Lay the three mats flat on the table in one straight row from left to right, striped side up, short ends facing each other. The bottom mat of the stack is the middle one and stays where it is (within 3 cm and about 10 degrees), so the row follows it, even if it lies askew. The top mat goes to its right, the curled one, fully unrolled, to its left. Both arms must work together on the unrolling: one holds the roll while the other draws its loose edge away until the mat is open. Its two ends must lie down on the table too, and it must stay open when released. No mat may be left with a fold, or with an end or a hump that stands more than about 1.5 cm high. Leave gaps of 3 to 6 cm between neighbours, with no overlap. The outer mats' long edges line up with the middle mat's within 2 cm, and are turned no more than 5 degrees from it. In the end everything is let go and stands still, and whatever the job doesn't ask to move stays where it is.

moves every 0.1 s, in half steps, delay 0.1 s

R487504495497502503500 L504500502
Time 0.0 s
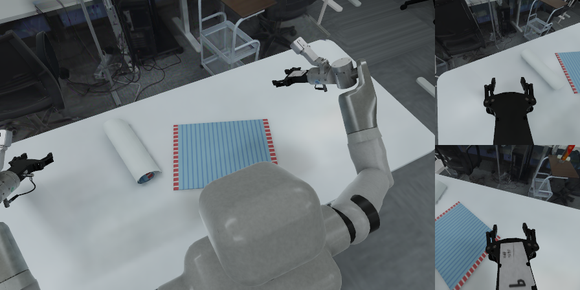C556 R557690459442558557569498573070e611683351 L359685369495554584600502505070e402677252

R474508489491504505500 L507502503499496497500
R439520475483506510500 L521504506497492497500
R413526465476510516500 L531506508498490495500
R384530455470512520500 L541506510499488493500
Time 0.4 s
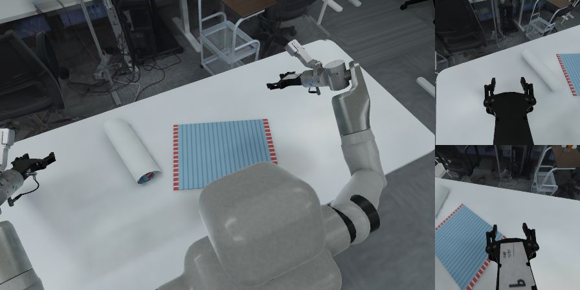C556 R549693455442561554572508569070e607686352 L361686370492556583600500509070e403679254

R373532451467516523500 L545508512497486492500
R364552441455520521500e493492512 L548506515497488492500e519534523
R341570423445522523500e452522513 L548506515499488493500e504506502
R321580410437522526500e414548510 L545508512498486495500
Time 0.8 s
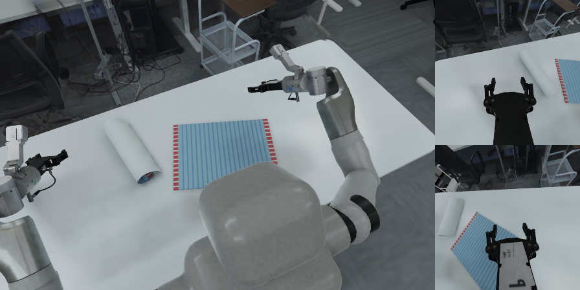C556 R532695451438559551575527560070e603689353 L369687372487558581598495520070e406685257

R302584398432522529500e397556508 L542514508493486495500
R298582386432522530500e398556502 L545512512493486495500e495492502
R299578378431520532500e402554492 L543508511495486496500
R323570368439522527500e414558474 L545506512495486496500
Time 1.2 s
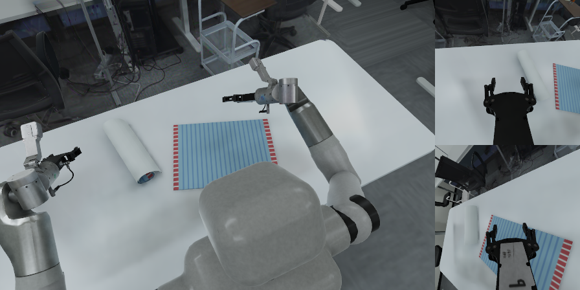C556 R505705440434562542575556536070e591696353 L377689374480561576594491532070e406685257

R367550381460520518500 L550504516497488492500e511516531
R404530390472524515500 L547502517499488493500e505506526
R414528381475528514500 L544504514498486495500
R417526374477526514500 L547506512496486494500
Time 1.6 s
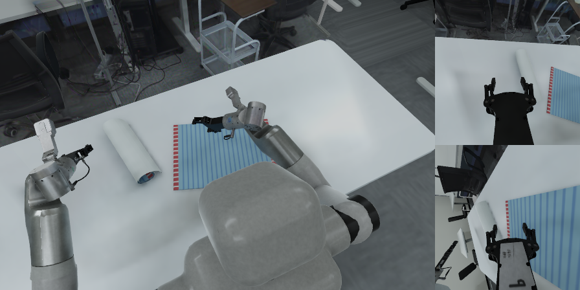C556 R480715417433564538569572502070e577707345 L386691376474565572589488543070e408687262

R417526369476526516500e463538431 L550506516496486494500e490484520
R420526373474526515500e463530437 L547504517496488494500e482474517
R421528375475526514500 L541504510495488496500
R416528399487516516500 L542504513496486494500
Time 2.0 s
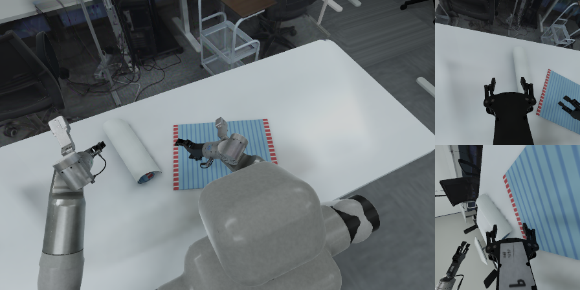C556 R464720394435563542559577475070e569714331 L394692378470568566583485553070e407685267

R412530414496506520500e480510459 L550506516497486492500e470444516
R426534444502502516500e496504483 L540504512497488497500
R436534461508498512500 L527500507496490500500
R457524478505498509500 L521500506496494498500e477442510
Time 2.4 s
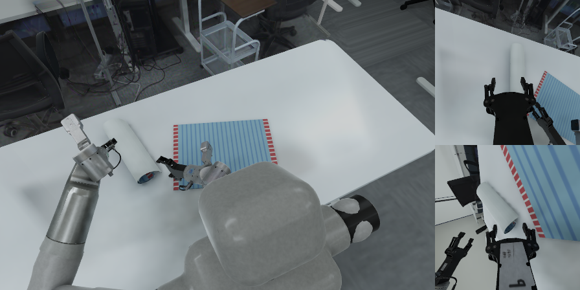C556 R448724380430554546546584471070e564717323 L403694381467572561576481562070e403677271

R473520482500498504500 L509496504499496502500
R487508495e505496515
R495504496e508496518 Le496490500
Le496490500
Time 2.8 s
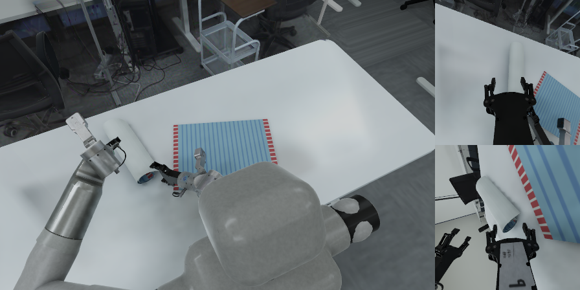C556 R443727378428551546543586472070e563717322 L405694382466572560574482564070e400670272

hold
hold
hold
R485510509
R474518517
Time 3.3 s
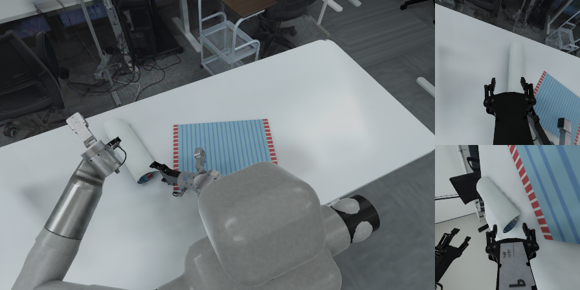C556 R443728378428551546543586473070e563717324 L405694382466572560574482564070e400669272

R473512519
R477506519e490488535 Le489470495
R481500520e494486541 Le487464495
R484498519 L492496499
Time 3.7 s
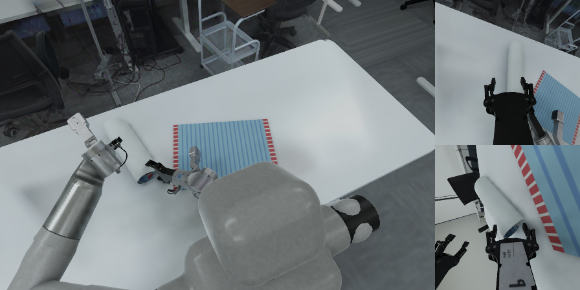C556 R438730381427551546543586472070e559715327 L406694382466572560574482564070e399667272

R485498516
R484496513
R489488511510492502500e507488535 Le491470496
R494478510518486503500e523486544 Le491466496
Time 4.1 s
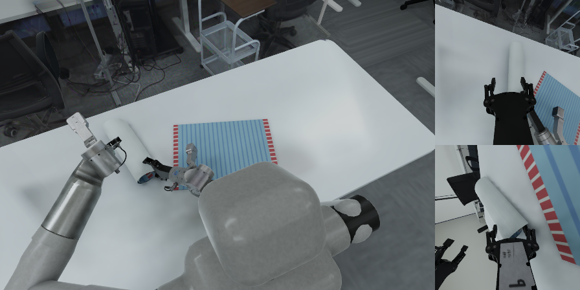C556 R435730384427551546543586474070e558713332 L406694382466572560575482564070e399665272

R500476506526478500500 L494498500
R498468499532474500500
R500470500534472501494
R498474495534470501494 Le494476498
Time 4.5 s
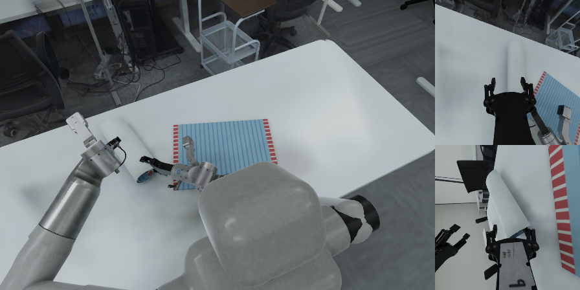C556 R434725384419541542545590499069e564711339 L405694382465572560575482564070e398662271

R500480496532474500484 Le493472497
R498484495530474501487 L496496498
R499490497523480501478
R500498504520486499483
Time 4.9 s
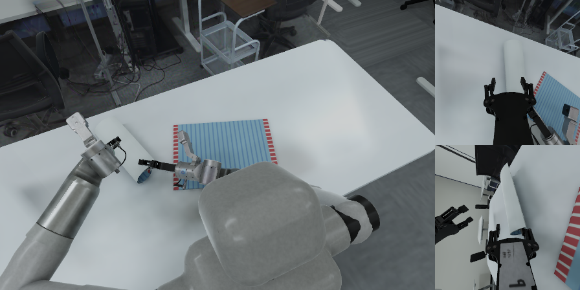C556 R433721383411531533541587527051e569708345 L405694382465572560574482564070e397660271

R497500501511492500476
R498502504503498499483
R497502503500500500476 Le496478498
R496504505500500500484 Le496478498
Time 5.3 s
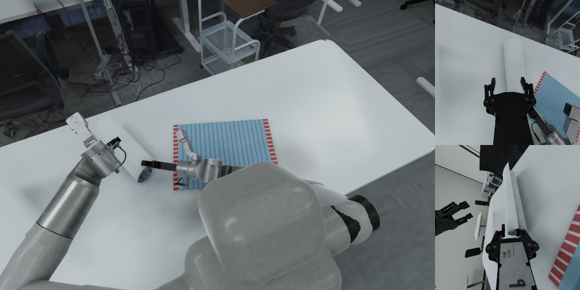C556 R433721383409530530539585535023e570706347 L405694382466572560574482564070e397659271

R495504502500500500481
R497504501500500500488
R496502498500500500495
R496498498
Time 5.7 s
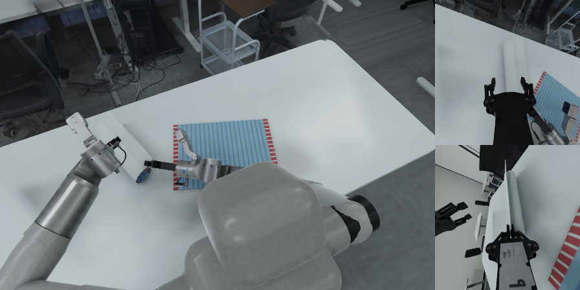C556 R432721384409529530539585535002e570706347 L405694382465572560574482564070e396657271

R493494495506500491500 L506504507
R491492494512500486500 L513506512e500486515
R486484488519498480499 L521510522e504488528
R484482487527498472499 L525512528
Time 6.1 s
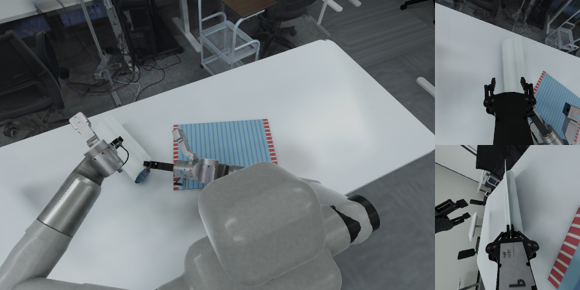C556 R432721383412535533547579539001e567705348 L407695383466572560574482564070e397656273

R481478484529498471499 L531514530
R481478484527498470499 L531516530
R481478484527498470499 L528516527
R481476484527498470499 L523516522
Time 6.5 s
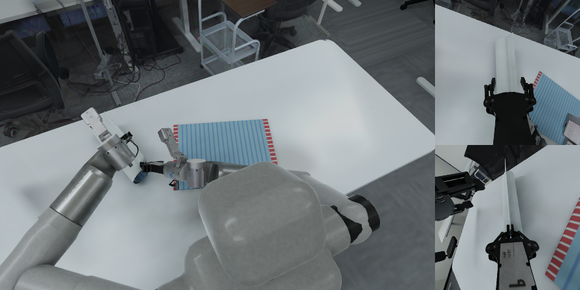C556 R429719381422547541563557553001e559701353 L413697389466572560575482564070e398656280

R484482487522498477499 L515512517e506488522
R487484490518498483499 L509510510e503484514
R493492495508500490499 L500500504
R494494498
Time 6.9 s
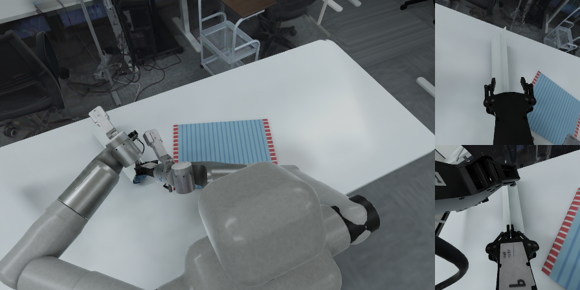C556 R427717379430553548570538560001e551697355 L416699392466572560574482564070e400655284

hold
hold
hold
L498512506
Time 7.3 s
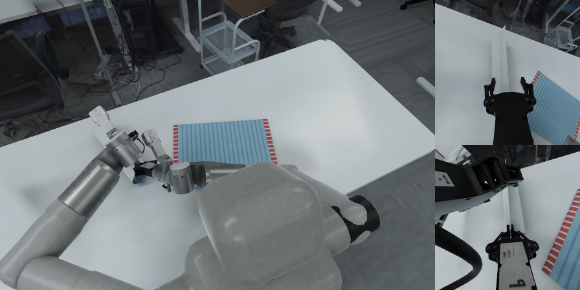C556 R426716379430553548570538561001e550696355 L416699392466572560575482564070e400655284

L496524509
L493546512
L491558518
L490560515
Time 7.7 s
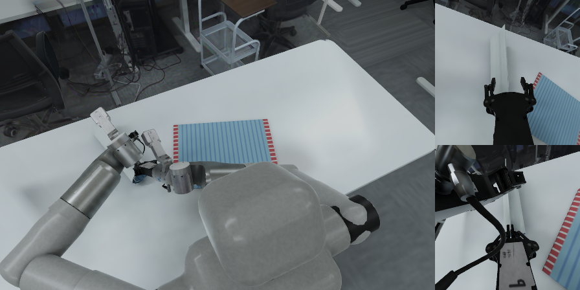C556 R426716379430553548570538561001e550696355 L415704395466572561575482564070e400657285

L493552512
Re504490512 L495538507498500499486
Re504488512 L498526504498500499486
R503502503 L497512501498500499460
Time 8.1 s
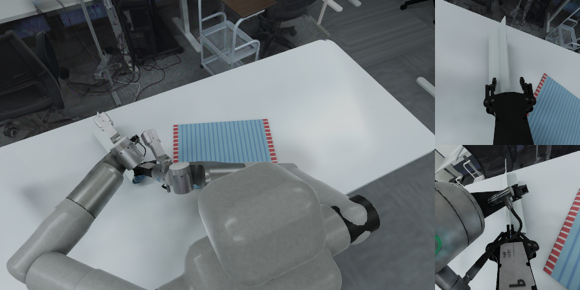C556 R426716379430553548570538561001e550695356 L414713397466572560575482564062e402660287

L500506500500500500460e499492502
L500504500500500500460e499490502
L500500500500500500472
R499498497 L504498502500500500483
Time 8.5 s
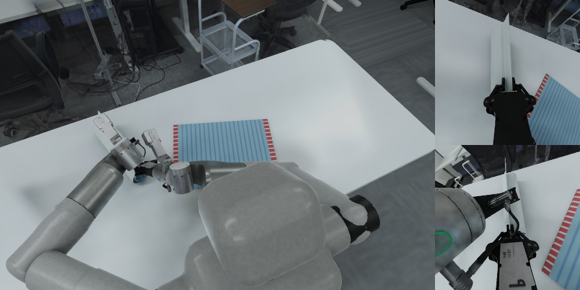C556 R427716379430553548570537560002e550695357 L413714397465572560574482565017e402659287

L504498502500502500485
L504498502500502500485
L504498502501500498485
R499500497499500502517
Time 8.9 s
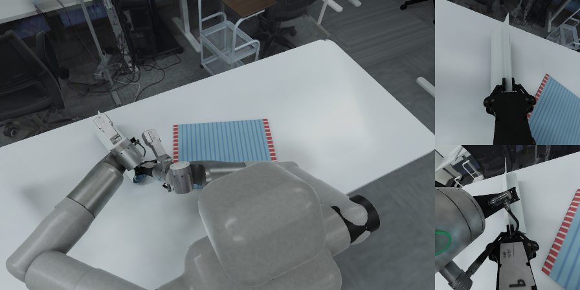C556 R427716379430553548570538560002e550695357 L413714397465572560574482565015e402659287

R499500497499500502517
R500500500500500500511 L502500501500502500491
hold
hold
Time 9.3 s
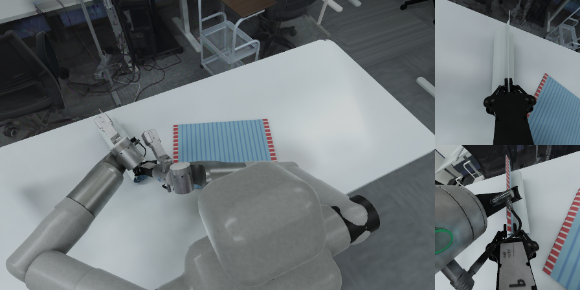C556 R426716379430553548570538560017e550695357 L414714398466573560574482564004e402659287

hold
hold
R511498494
R523496486
R536508480508498497495
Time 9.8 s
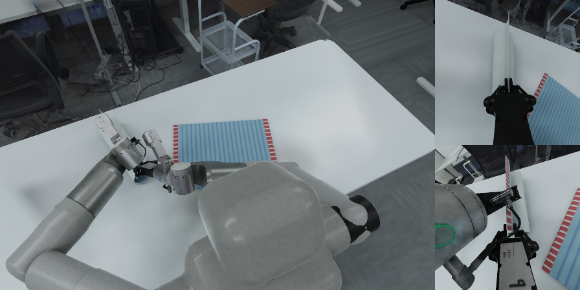C556 R428716378430553548570538560017e552695357 L414714398466572560575482564004e402659287

R544522477514498493495
R544548483524496484492
R538564492535494478495
R535568495535496478495
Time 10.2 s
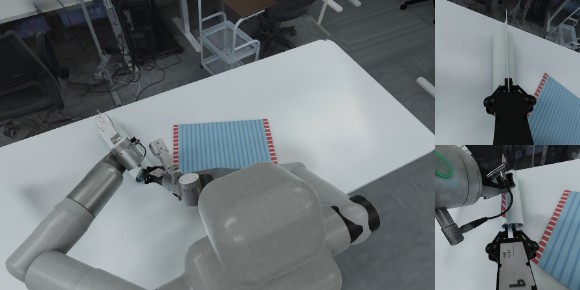C556 R436721375433550554571524566009e557697357 L414714398466572560575482564003e401659287

R532562496530496480500
R522544498519496486494
R515530500512498492500e508516486
R508516501506500496500e506516485
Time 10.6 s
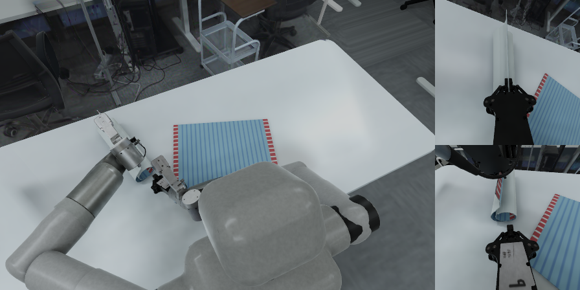C556 R441730375436546562571502571000e558697357 L414714398466572560575482564003e401659287

R505512498 Le500490504
Le500490504
hold
hold
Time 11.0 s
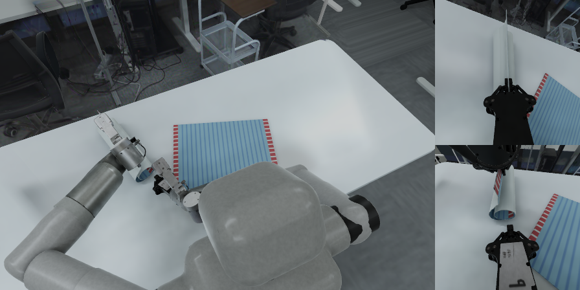C556 R441732375437546563571500571000e559699355 L414714398466572560575482564003e401658287

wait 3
R481508510
R463516517
R458516524
R462512524
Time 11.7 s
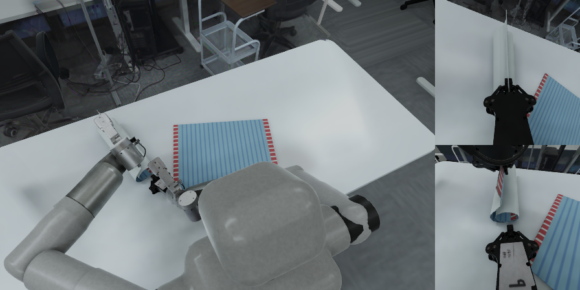C556 R437734377437547562571501571000e555699355 L414714398466572560575482564003e401657287

R471508525
R477504525
R481502527e485500494
R481502525e485500494
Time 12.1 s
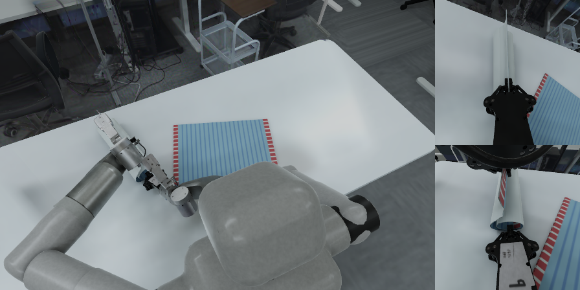C556 R431736381437547562571500571000e550698354 L414714398466572560575482564003e401657287

R490502513 L490498492
R496500505 L483496484
L478494480
L478492480
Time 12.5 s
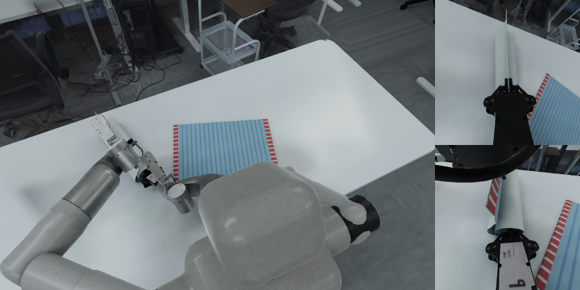C556 R429737383437547563571500571000e549698353 L411714396466573560574482564003e400657284

R500500500 L470490473
L462488465503502499497
R504500500498502499500 L459490462
R506502496 L459494462503504499498
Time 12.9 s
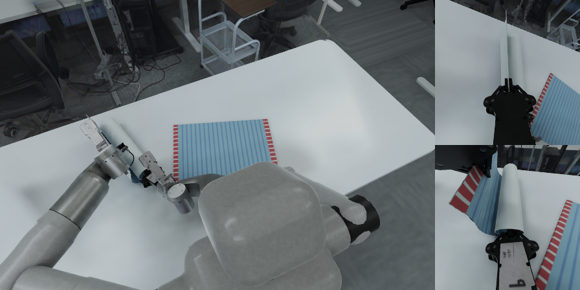C556 R429737383437547563571501570000e549698353 L404712390467572561575481563003e398655276

R509502495497504497500 L463496463501506498498
R511504494495504496500 L461500463501506498498
R508500490494504498500 L464502466501510498498
R512500492497506497500 L464504466500512500498
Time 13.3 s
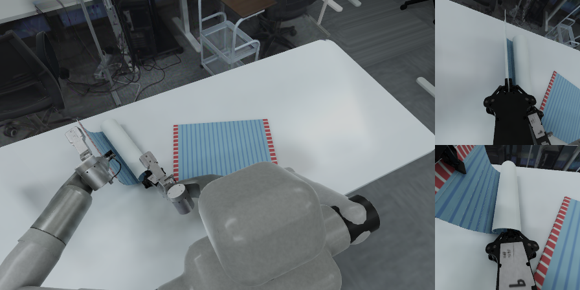C556 R431737382440550563573501569000e549698353 L397712383472572563578479559002e395654265

R513502490495506496500 L463510468500512500498
R513502490494504498500 L464518470501512498498
R514500493494506498500 L462522472499514497498
R517504494493508495500 L459522473498514499498
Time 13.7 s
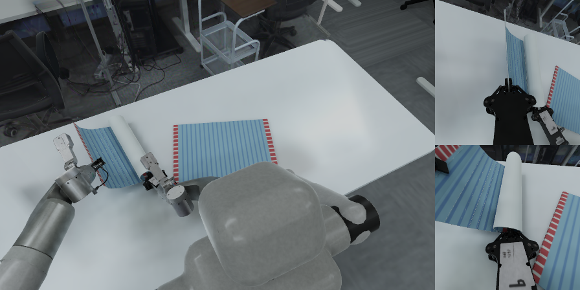C556 R433737380443553563575501566000e549699352 L390713378479571567583477550002e395652256

R518502492493508495500 L458522476497514503498
R515500489495506496500 L459524479496516505498
R515502489495506496500 L459524483495516507498
R517502490493506495500 L458528485495516507498
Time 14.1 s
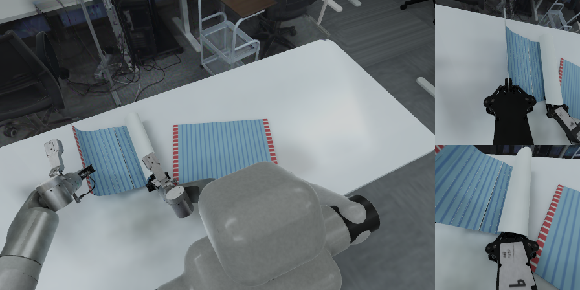C556 R437738378449558564578501562000e549700350 L383716374486571569589479540002e395652252

R519502490493508495500 L459530490495516507498
R518500492495508496500 L458530492495514507498
R517502494493506495500 L460530497495514507498
R519502497493506495500 L460530499495514507498
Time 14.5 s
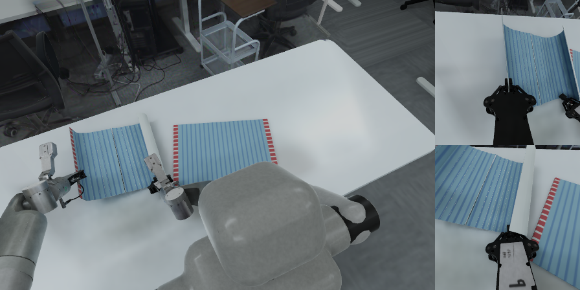C556 R440738376453562563581501559000e548701349 L375721373491572569594484529003e395652253

R518502499495508496500e502514484 L458530502497514507498e500516522
R517502496495506496500e501516481 L457526504497512507498e501518524
R517504494494506498500 L467522508498512506497
R516504493494506498500 L472514515498512506498
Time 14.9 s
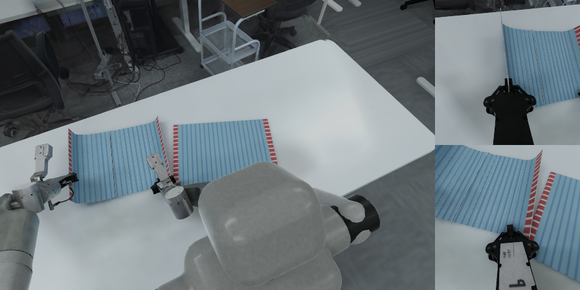C556 R443738375458566563584501555000e549704346 L367726374495573568598489518003e395654258

R517504496497504497500 L476512516498512506498
R515504495497504497500 L477506519500510506498
R515506495494504498500 L477506519500508506498
R513508494494504500500 L477506519500510504498
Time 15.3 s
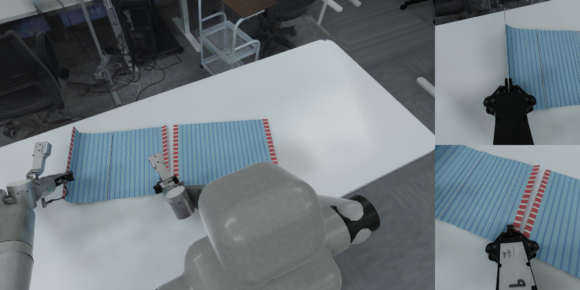C556 R446738375461568563585500553000e549708340 L362728377498573568599493510002e396655264

R513504499 L474506517500508504498
R511502500 L472508515500506506498
R509502499 L473506513500506506499
R512502498 L472506510498504504499
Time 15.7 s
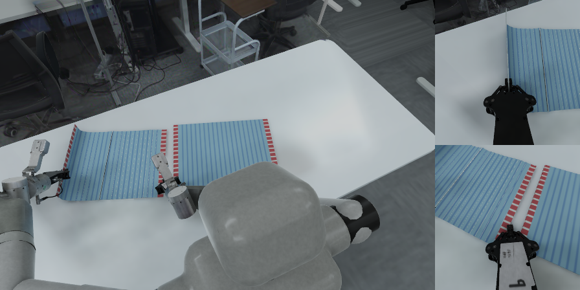C556 R448739375462569562586501552000e550710336 L357730380500573568600497503002e397656272

R510502497 L467506506498502504499
R507502499 L467508506500502506499
R519480506 L480506502
R533460509 L494504500
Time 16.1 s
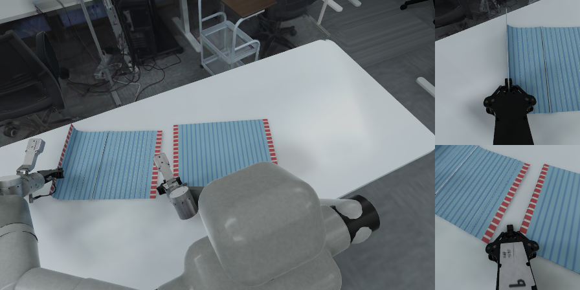C556 R450738375462569562586500552000e552711334 L352730381499573568600499502002e398657277

R549464522494496500514
R566474540492492499507
R581474561496492498507e559504513
R583474562497492497500e560500516
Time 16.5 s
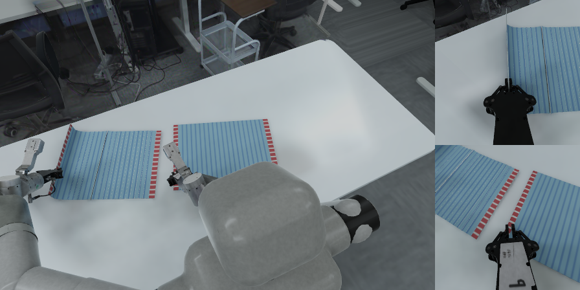C556 R460731380460571558583501556007e558714330 L351731381499573568600500502002e398657277

R585476562497492497505
R583474566499492497500
R583472566497492497507
R583472566497492497505e578464558
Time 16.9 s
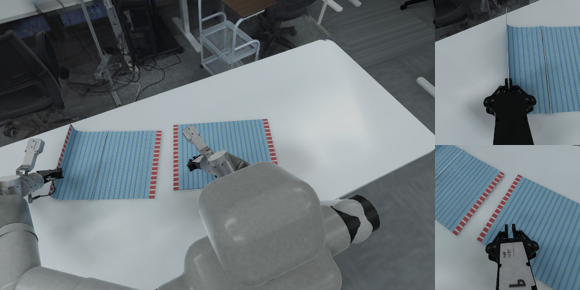C556 R476727392457574552578501563012e571712335 L351731381499574568600500502002e398657277

R577474561499494497506e584454564
R573476560502494494500
R549482539502494496500
R533488526e545462533
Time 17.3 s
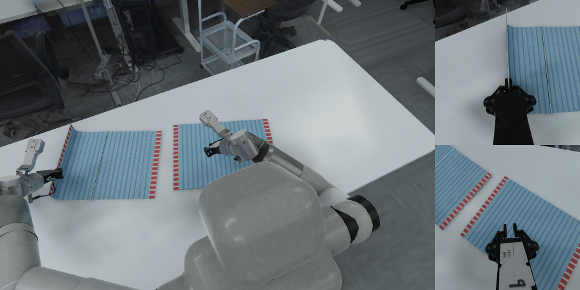C556 R490722402455576547574501568018e584706344 L351731381499574568600500502002e398657277

R515496510e531472525
R510500508
R500502500
hold
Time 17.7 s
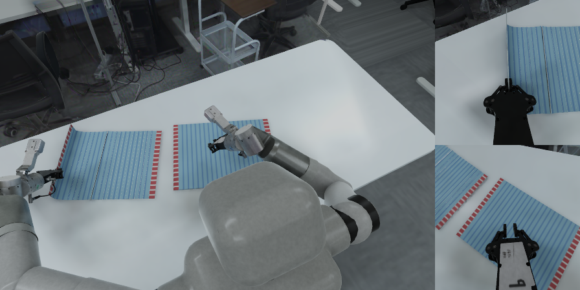C556 R493721404455576547573501568018e589702348 L351731381499574568600500502002e398657277

hold
R513504499499504497500 L502500501
R526504500497508497500 L504500502
R555506498494516498500e550474503 L507498503500498500499
R579510497494524498500e573462501 L512496503501496498499
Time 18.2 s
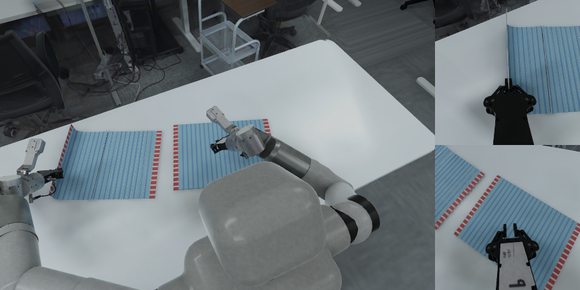C556 R496722404458577548576502564018e592701347 L352731381499574567600500502002e398657277

R606516500494530493506 L516492504501496498499
R615520493490532494506 L516492504502496501499
R621516495489536495506e586446481 L516490504503496499499
R621516495489536495500e590428487 L516492502501496498499
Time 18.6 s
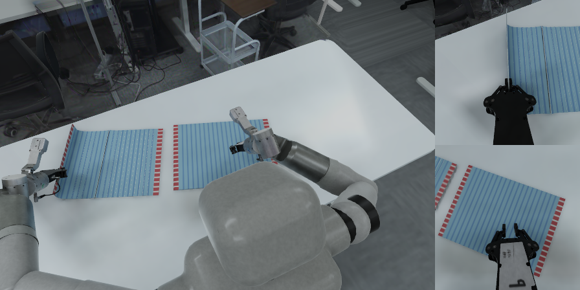C556 R517725403471582550589503545024e606694344 L354731382497574567600500505002e397657274

R624518498490534492500 L514494503500496500499
R623518496490534492500 L516492504502496501499
R610516495492532493500e565414483 L510494502
R597514496494528493500e558404491 L506494500
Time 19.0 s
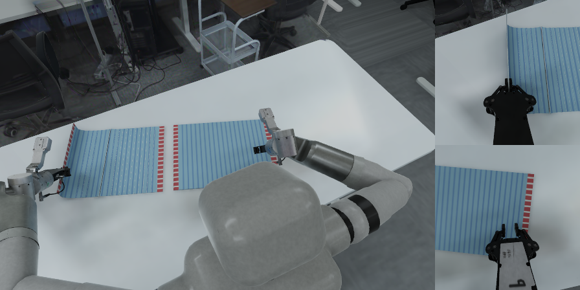C556 R541728402487586549598503521026e621681340 L357730382494574567600500508002e397657272

R571508496494518493500 L502496501
R543506496495510496500 L499496502
R520502499 L499496502
R507500499e504484502 L499496502
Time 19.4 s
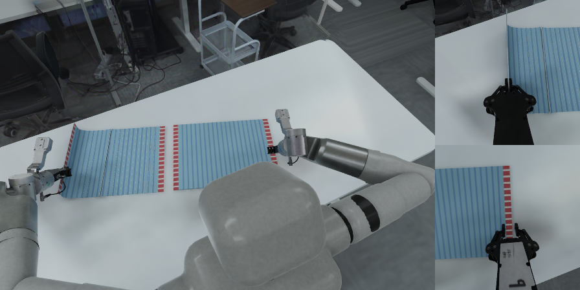C556 R553730402495588547600501509026e628668339 L358730382494574567600500508002e397657272

L499496502
hold
hold
hold
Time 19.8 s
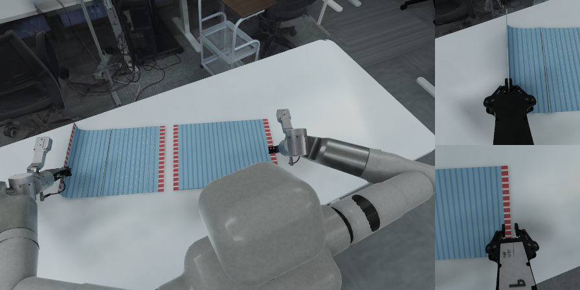C556 R554730402495588547600501509026e629667339 L358730383495574568600500508002e397657272

R500512500 L498498499500500500514
R502524501 L498496499500500500508
R503534497 L492496499500500500514
R502538496 L486496498500500500509
